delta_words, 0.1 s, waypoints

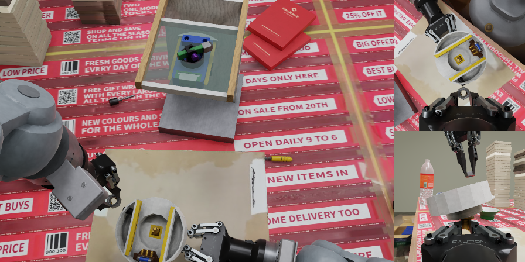R -68 771 240, -97 3 24, 24 -3 97, 15. L -139 664 265, 17 98 13, -69 21 -69, 21. Camera 840, 0 86 51, 100 0 0

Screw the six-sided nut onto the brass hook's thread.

R left 9 up 2 near 7 tipnear 1 cw 2 close 15 L right 3 up 1 near 7 tipnear 3 ccw 11 close 15
